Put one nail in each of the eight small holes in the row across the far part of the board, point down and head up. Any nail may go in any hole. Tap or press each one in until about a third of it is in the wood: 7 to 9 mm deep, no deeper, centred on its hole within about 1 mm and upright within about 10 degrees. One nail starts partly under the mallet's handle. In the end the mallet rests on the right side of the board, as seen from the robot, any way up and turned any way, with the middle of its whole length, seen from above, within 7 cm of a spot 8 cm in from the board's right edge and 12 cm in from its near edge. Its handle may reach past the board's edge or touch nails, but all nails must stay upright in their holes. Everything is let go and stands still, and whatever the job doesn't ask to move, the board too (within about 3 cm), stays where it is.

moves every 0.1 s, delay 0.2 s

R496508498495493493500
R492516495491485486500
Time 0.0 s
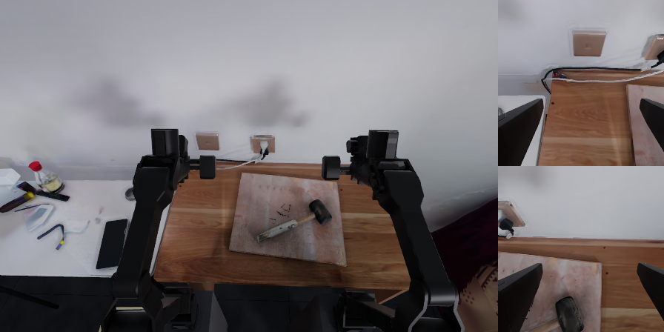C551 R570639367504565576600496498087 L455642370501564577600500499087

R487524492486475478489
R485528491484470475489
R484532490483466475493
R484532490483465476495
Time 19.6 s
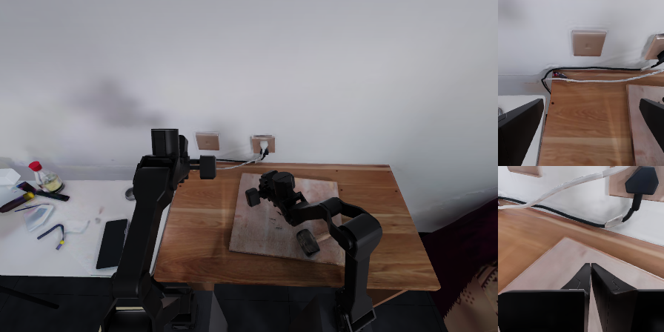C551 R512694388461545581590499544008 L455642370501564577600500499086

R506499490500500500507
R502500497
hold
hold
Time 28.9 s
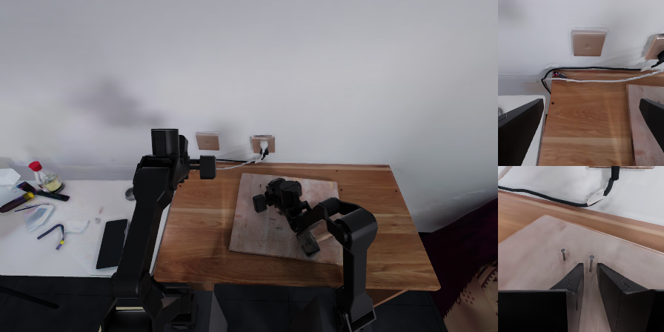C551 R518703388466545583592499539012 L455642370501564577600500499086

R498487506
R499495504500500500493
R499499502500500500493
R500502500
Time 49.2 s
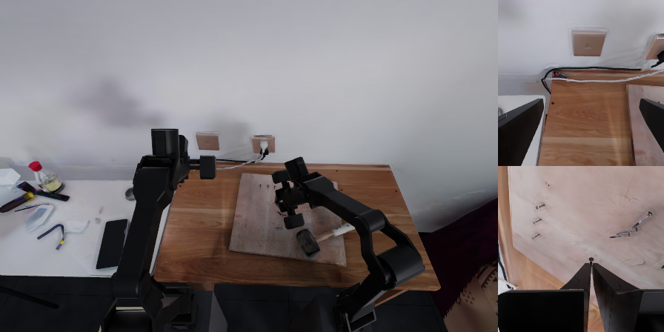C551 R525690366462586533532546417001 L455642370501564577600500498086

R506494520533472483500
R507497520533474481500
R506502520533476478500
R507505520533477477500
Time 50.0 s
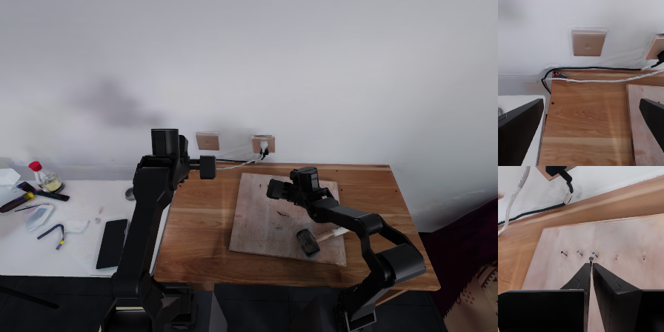C551 R529689380463563568589544509001 L455642370501564577600500498086

R504515512520491483500
R503514508513495488500
R501509504506498495500
R500506501
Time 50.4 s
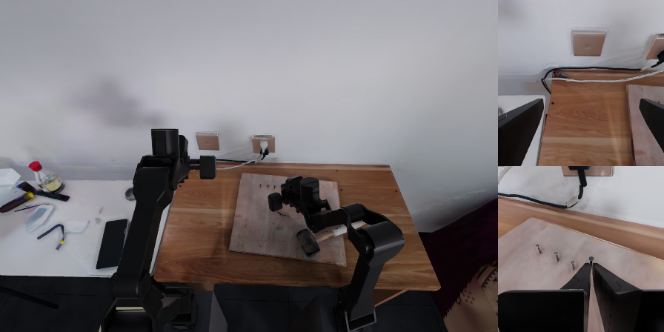C551 R531697385464547580592504539001 L455642370501564577600500498086

hold
hold
hold
hold
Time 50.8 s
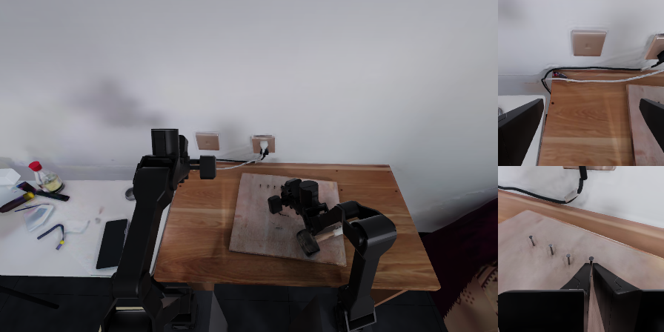C551 R531700386465545582591499540001 L455642370501564577600500498086

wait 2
R500501500
R501503500
R501504500
R501505500
R500505500
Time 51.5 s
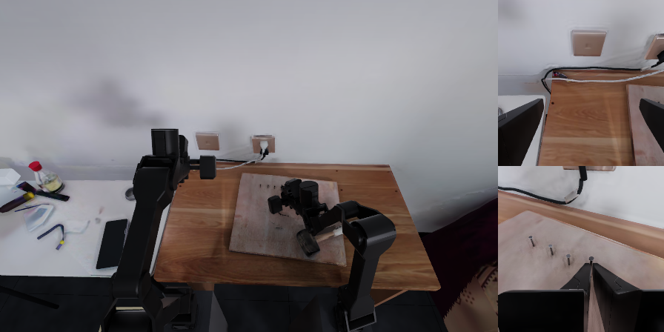C551 R531701386465545582592499540001 L455642370501564577600500498086

R499505501
R500503501
hold
hold
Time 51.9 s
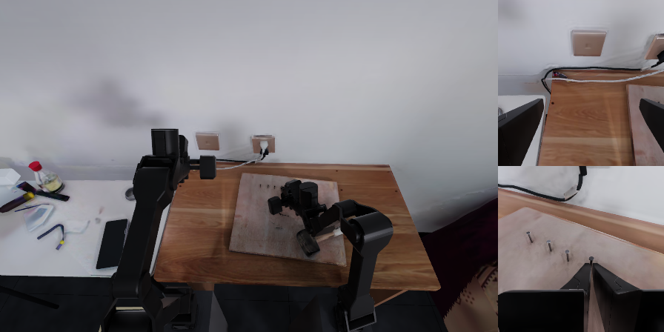C551 R531702386465545582592499540001 L455642370501564577600500498086

hold
R500500500499500500509
R500500500500500500509
R499490501500500501507
R499480503
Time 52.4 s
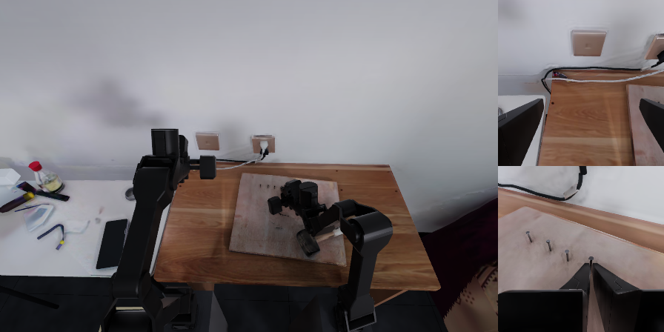C551 R531702386465545582592499540007 L455642370501564577600500498086

R498480505
R498487506
R499495503500500500493
R499500501500500500493
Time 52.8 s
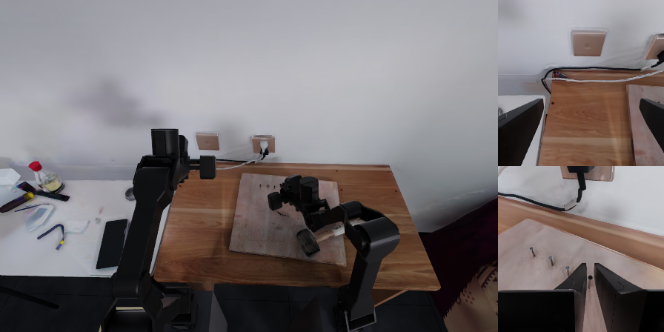C551 R531697388464545582592499540007 L455642370501564577600500498086

R500503500
R500504500
R501505499
R500507497
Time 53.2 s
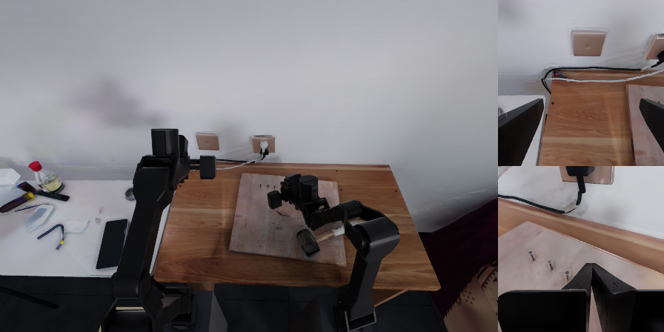C551 R531697389464545582592499540000 L455642370501564577600500498086

R502512496
R502516495
R503521494
R502525492
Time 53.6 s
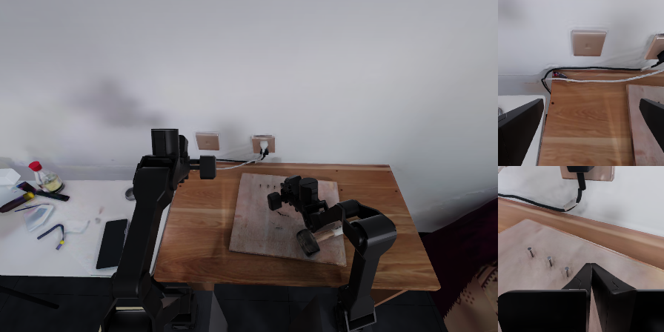C551 R531698388464542583592499540000 L455642370501564577600500498086

R502520493497500499500
R502513494497500499500
R502512495496500498500
R502512495496500498500
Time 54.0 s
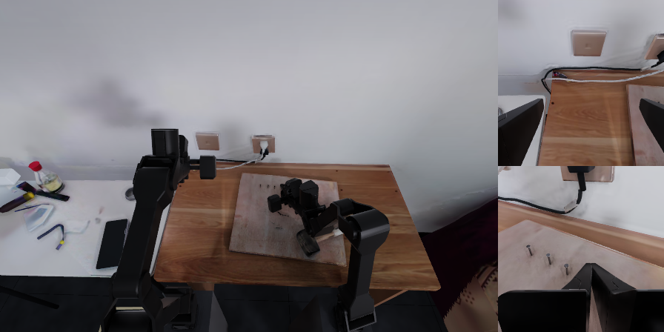C551 R531700388463538585592499540000 L455642370501564577600500498086

R501502499496500499500
R499490503496500499500
R499485503496500499500
R499478503
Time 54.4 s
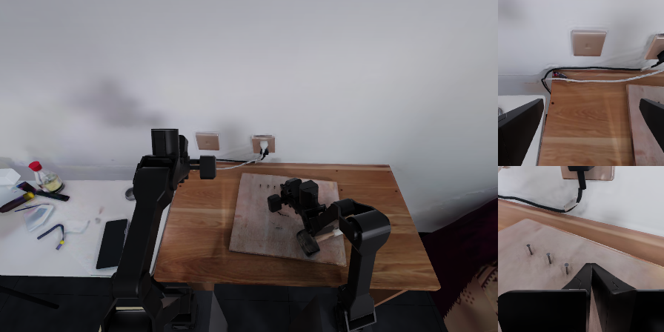C551 R531700388463539584592499540000 L455642370501564577600500498086

R506482488500500500514
R513487473500500500509
R514496472500500499508
R510498479500500500495
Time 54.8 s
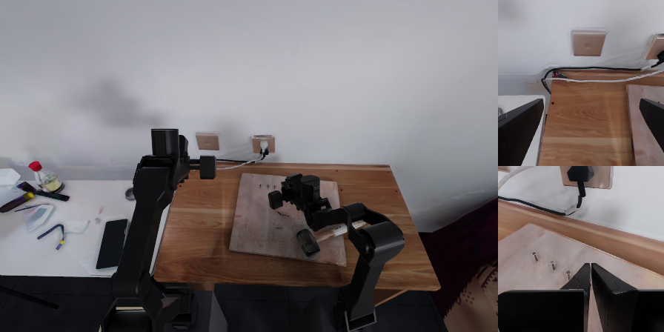C551 R531695387464544582592499540001 L455642370501564577600500498086

R505500489500500500507
R502500496
hold
hold
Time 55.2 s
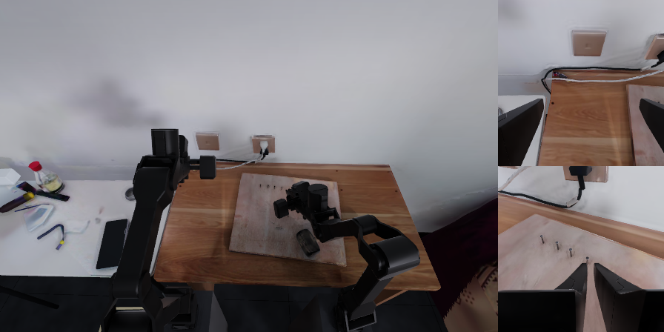C551 R535694378464545582592499540008 L455642370501564577600500498086

hold
R499495496494502505500
R498490493488505510500
R496488487477510519500
R495488482470514524500
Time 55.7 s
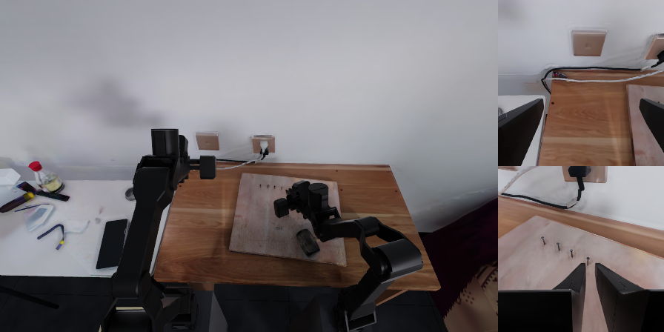C551 R535693378464546581592502539009 L455642370501564577600500498086

R495489479466518526500
R494490478466519525500
R494493479466522523500
R494496479466523521500
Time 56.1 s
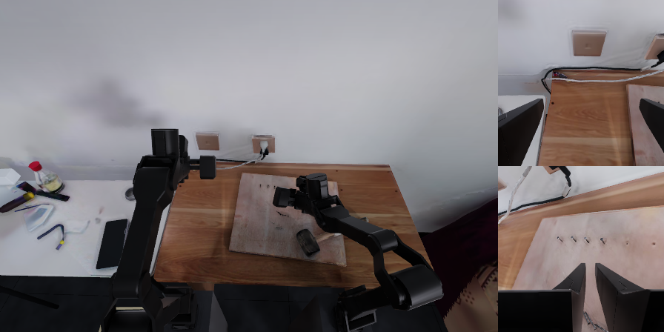C551 R534687371462565566589544507009 L455642370501564577600500498086

R494500479467525518500
R495502478467527517500
R495507478466528515500
R495510479466529513500
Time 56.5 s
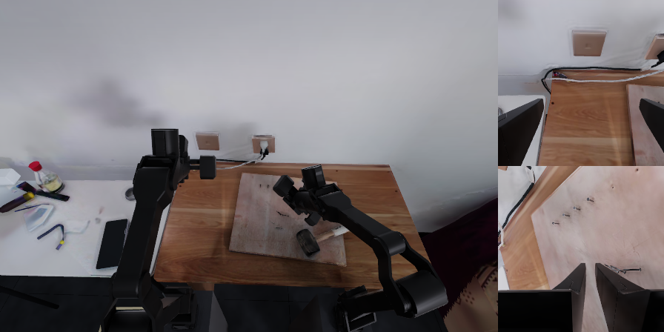C551 R532686365461579548571559461009 L455642370501564577600500498086

R494513479467530510500
R494515478467532508500
R495517479469531505500
R496519481471530502500
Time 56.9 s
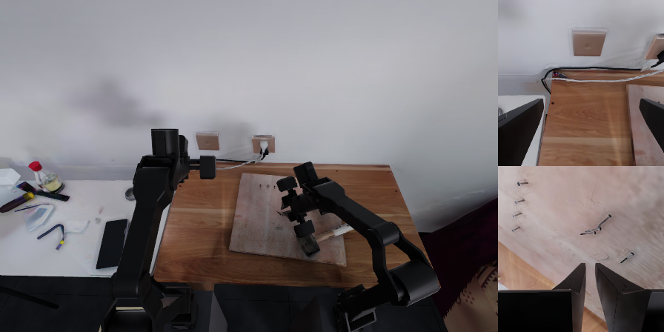C551 R530690355462590523529535411009 L455642370501564577600500498086

R496517486479522500500
R497515490486515500500
R499511495494507500500
R500507499498503500500
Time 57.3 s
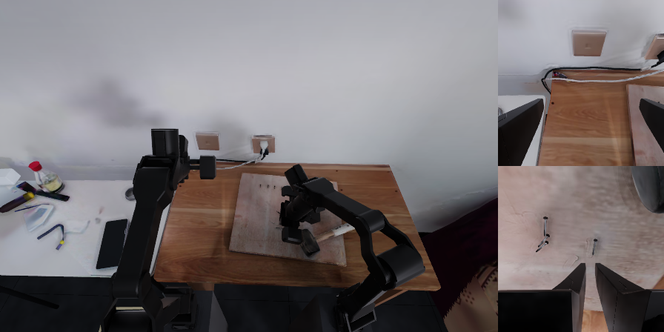C551 R528697349465594504493502400009 L455642370501564577600500498086

R500503500
hold
hold
hold
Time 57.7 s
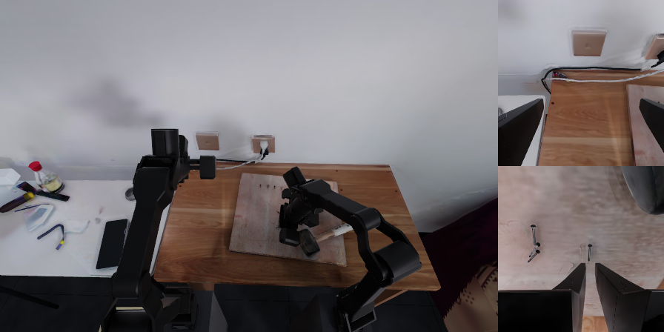C551 R528699348465594503489499401009 L455642370501564577600500498086

R500502500
R500504500
R501505500500501500500
R500505500
R500505500499502500500
R500503501
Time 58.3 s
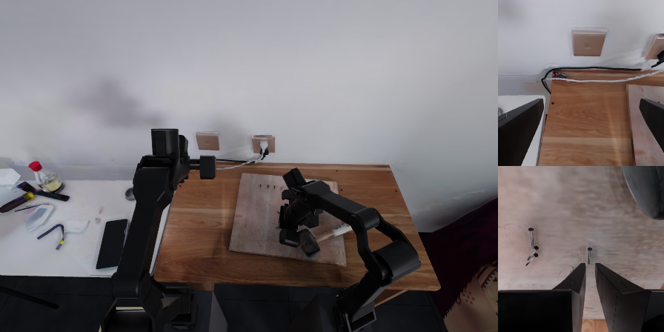C551 R528701348465594503489499401009 L455642370501564577600500498086

R500504500
R500505500
R500505500500501500500
R500505500
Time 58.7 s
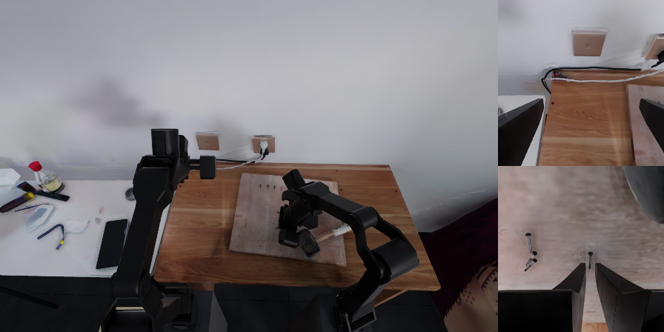C551 R528702348465594503487498401009 L455642370501564577600500498086

R500505501500502500500
R500504500
hold
hold
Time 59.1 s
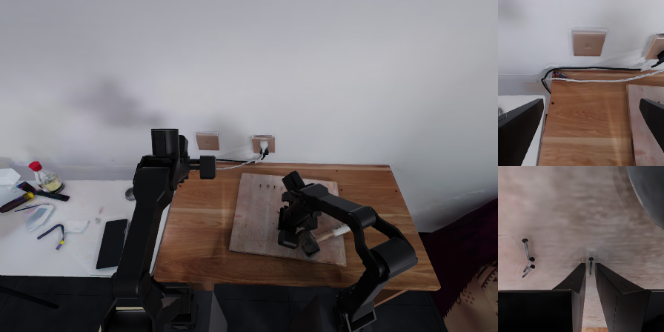C551 R528704348465594503485498401009 L455642370501564577600500498086

R500500499500500500495
R500501499500500500495
hold
hold
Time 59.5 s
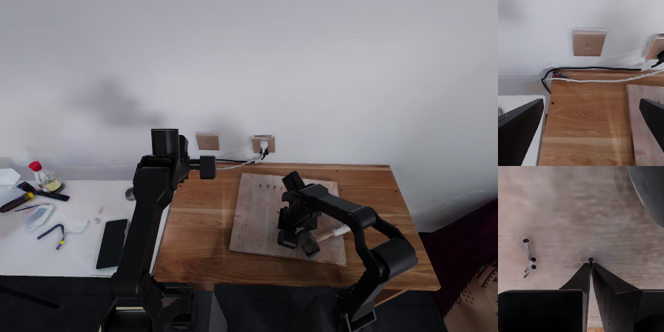C551 R528704348465594504485499401002 L455642370501564577600500498086

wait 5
R501492502503497500500
R502483504505494500500
R504474514516483498500
R507470522526475497500
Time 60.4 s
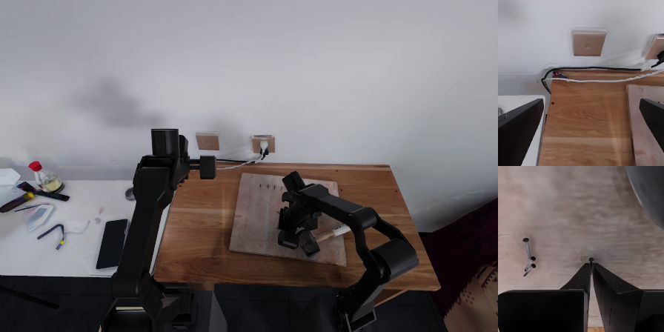C551 R528703348465594504487500401001 L455642370501564577600500498086

R508471527532469493500
R509474528533469491500
R508479528534469488500
R510482528534470485500
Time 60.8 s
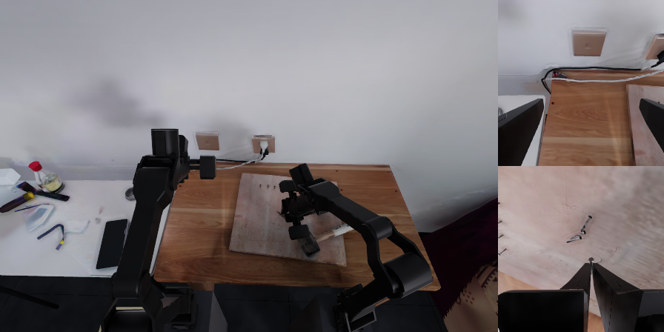C551 R530692356466591523523532408001 L455642370501564577600500498086

R509488528534472482500
R509492528534474480500
R509498528533475477500
R509501528533477475500
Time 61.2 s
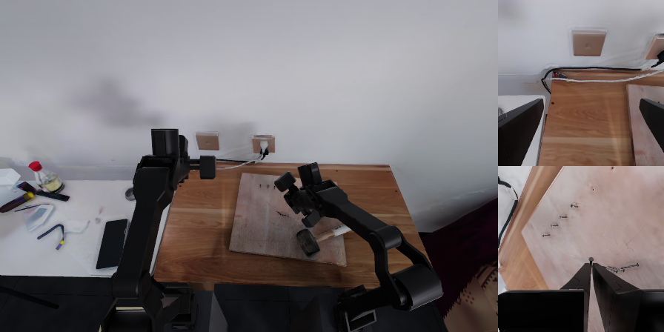C551 R534687367468581549565556449001 L455642370501564577600500498086

R510508528532479473500
R509512528532481471500
R509516526529485471500
R508517524528487472500
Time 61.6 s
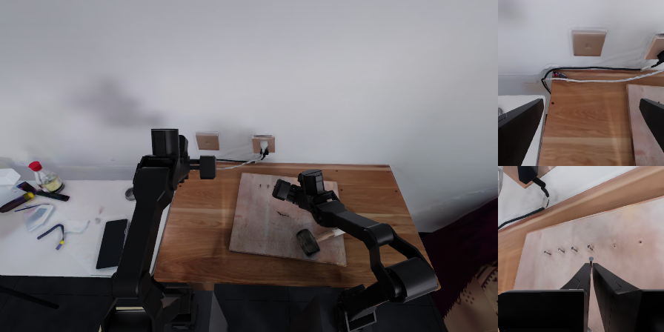C551 R537690377474565572592539499001 L455642370501564577600500498086

R507516518520492480500
R505515512513495486500
R502510506506498494500
R500507502
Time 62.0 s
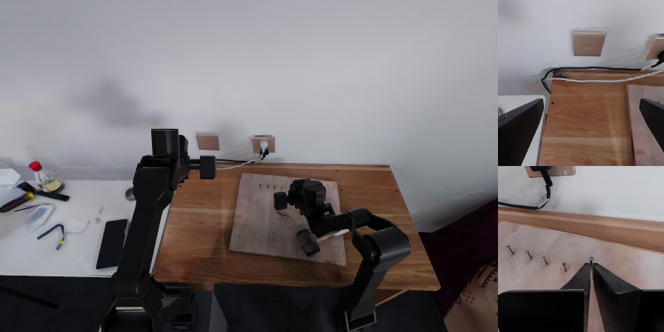C551 R539697384478547585597503523001 L455642370501564577600500498086

hold
hold
hold
hold
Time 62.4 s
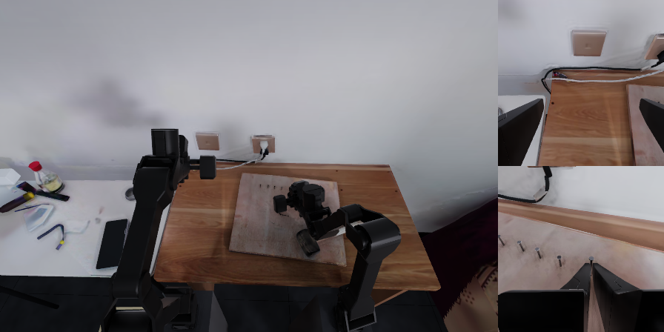C551 R539700385479545587597499524001 L455642370501564577600500498086

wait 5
R501502500
R500503500
R500503500
R500504500
R500505500
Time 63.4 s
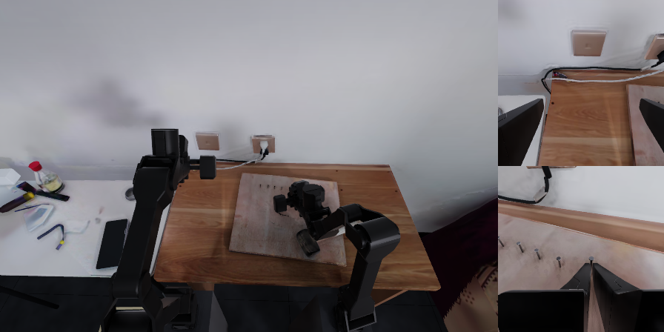C551 R539701385479545587597499524001 L455642370501564577600500498086

R500505500
R500504500
R500502500
hold
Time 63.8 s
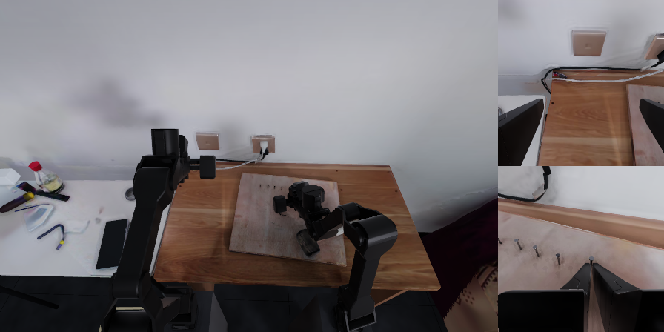C551 R539702385479545587597499524001 L455642370501564577600500498086

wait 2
R500500500500501501509
R501501500500501500509
R500491501499500500506
R499480503
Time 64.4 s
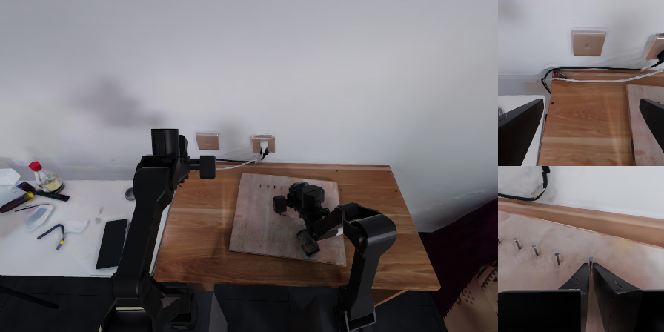C551 R539702385479545587597499524007 L455642370501564577600500498086

R499480506
R499488506
R500496504501500500492
R500500502501500500492
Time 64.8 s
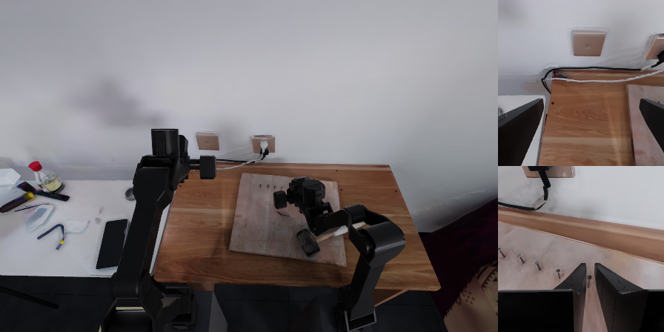C551 R539697387479546587597499523008 L455642370501564577600500498086

R500504500
R500504500
R500506499
R501507498
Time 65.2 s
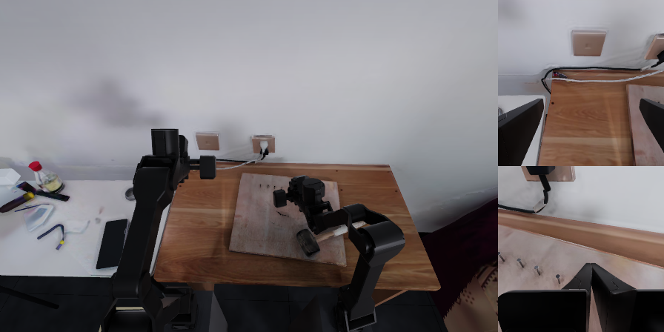C551 R539697388479545587597499524000 L455642370501564577600500498086

R502512496
R502516494
R502520493
R502524492
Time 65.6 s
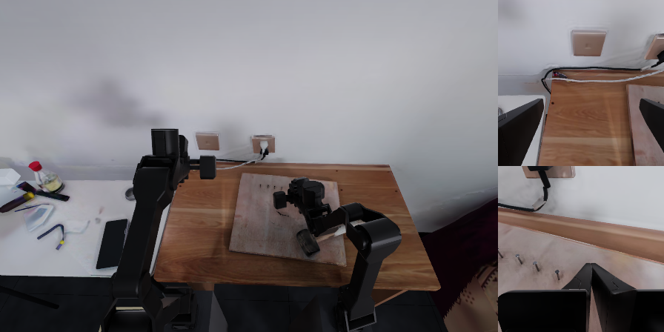C551 R539698387479543588597499524000 L455642370501564577600500498086

R503520493497501499500
R502513495497501499500
R501512495496500499500
R502511496496500499500
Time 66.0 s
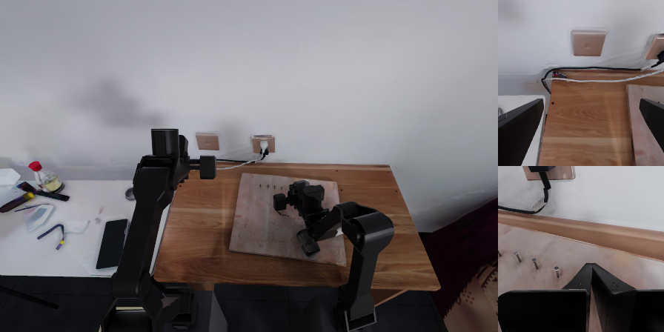C551 R539700387479538590597499523000 L455642370501564577600500498086

R502501500496500499500
R499489504497500499500
R499485503497500499500
R498479504
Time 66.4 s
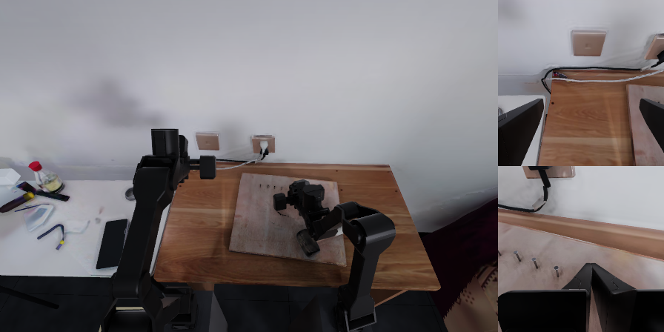C551 R539700387479541588597499524000 L455642370501564577600500498086

R504482488500501500514
R509488471500501500509
R509496470499500500508
R506499478500500500495
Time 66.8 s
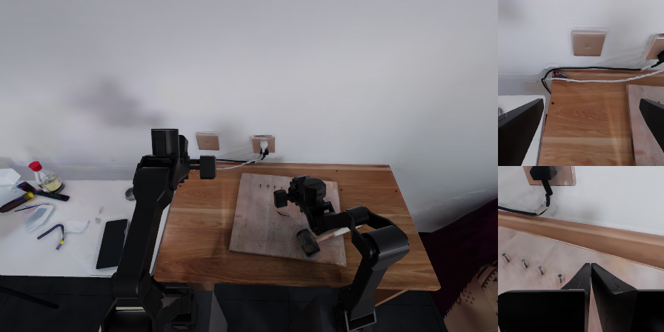C551 R539694386479545587597499524001 L455642370501564577600500498086

R503500489500500500508
R502500496
hold
hold
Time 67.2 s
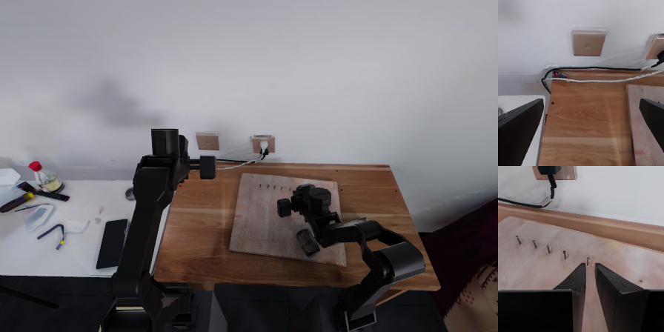C551 R542693377479545587597499524008 L455642370501564577600500498086

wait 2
R499496498495503506500
R498492496490505512500
R496491492482510521500
R495491489476513527500
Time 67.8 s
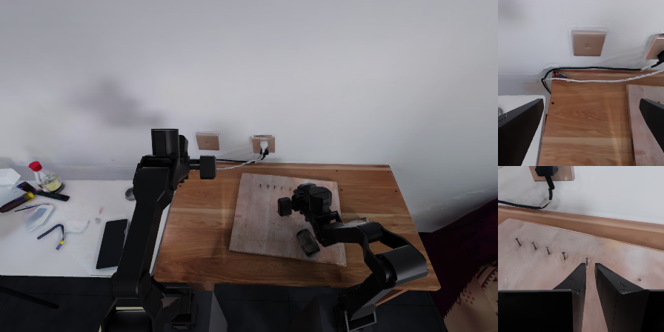C551 R542692377479548585598505521008 L455642370501564577600500498086

R494493488472517530500
R494494488471519529500
R494497487471521527500
R494498488471523526500
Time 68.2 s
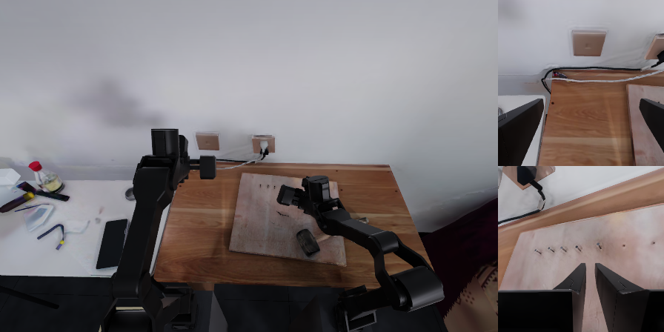C551 R540689373475565572590542492008 L455642370501564577600500498086

R494501487471526524500
R495503488470527522500
R494506487470529520500
R494508487470530519500
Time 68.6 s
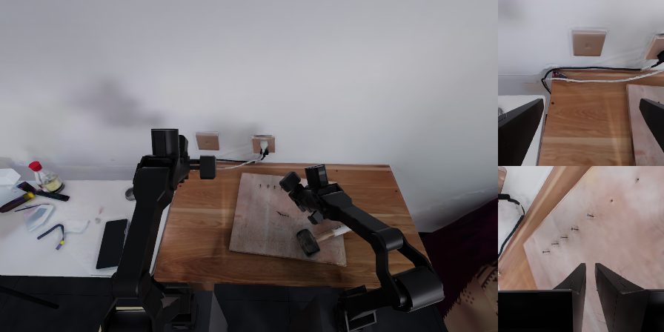C551 R539688369472581552560557444008 L455642370501564577600500498086

R494510487470531517500
R495512487469532515500
R494514488470532511500
R495514489472532509500
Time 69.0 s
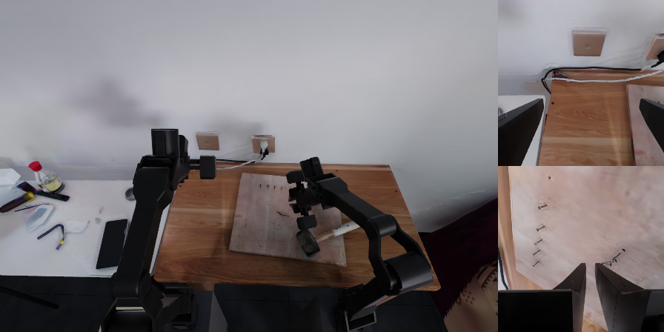C551 R537691364468590530515535408008 L455642370501564577600500498086

R496515491479524506500
R497514494485518504500
R499511497493508501500
R499508499497503500500
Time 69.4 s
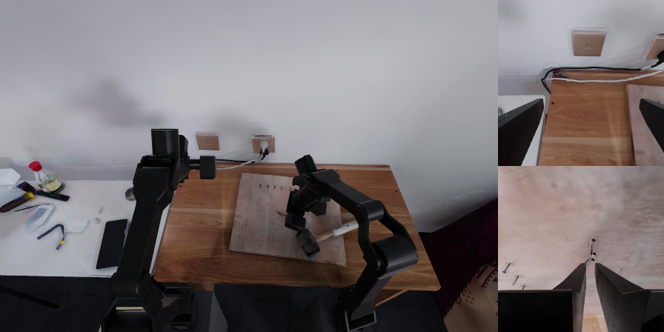C551 R535697360466593511475502403008 L455642370501564577600500498086

R500504500
hold
hold
hold
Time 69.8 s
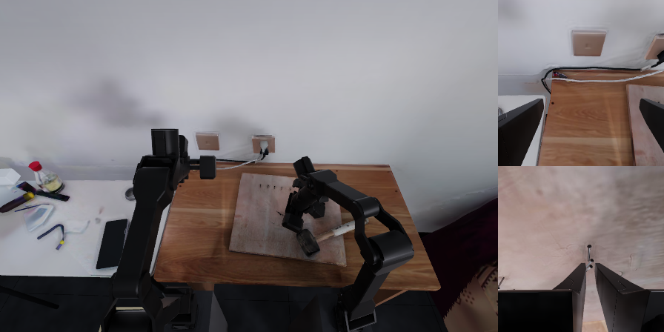C551 R535699360466594509470498405008 L455642370501564577600500498086

hold
R500502500
R500504500
R500505500
R500505500
R500504501
R500503500
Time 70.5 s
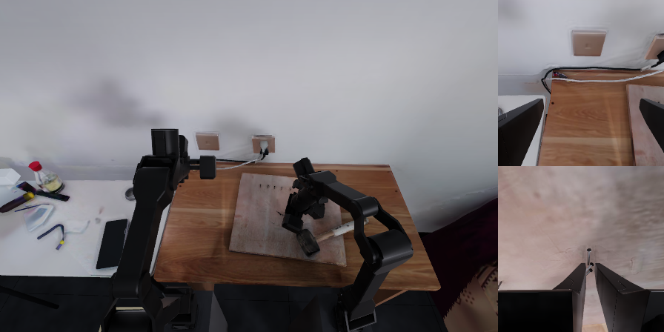C551 R535701359466594509470498405008 L455642370501564577600500498086

R500503500
R500504500500501501500
R500505500
R500505500
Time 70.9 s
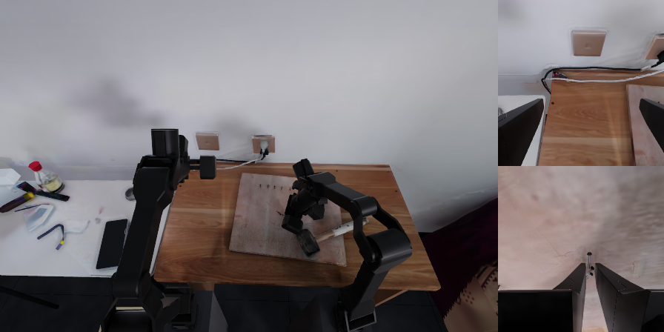C551 R535702359466594509470498405008 L455642370501564577600500498086

R499505500
R499504500
R500502500
hold
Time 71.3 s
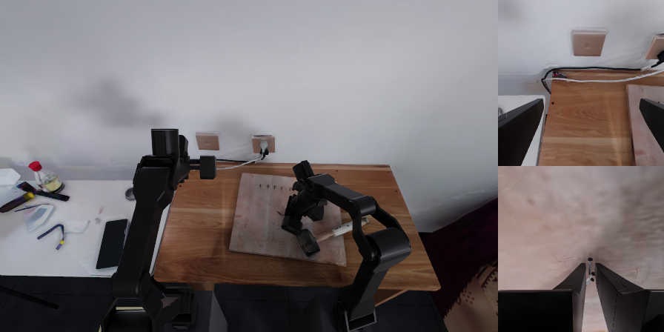C551 R535704360466594509469498405008 L455642370501564577600500498086

R500501500500500500495
R500500500501500500495
hold
hold
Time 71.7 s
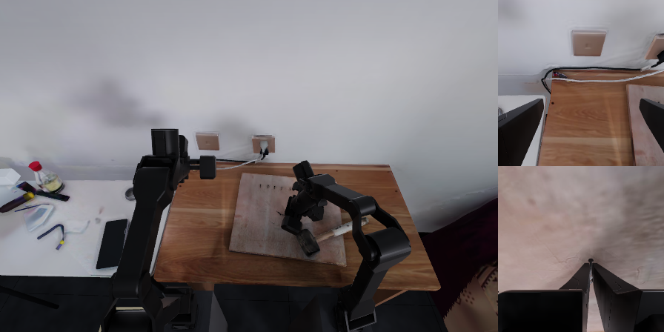C551 R535704360466593510468498405002 L455642370501564577600500498086

hold
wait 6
R501492502502497499500
R502484504505494499500
R505478510516483496500
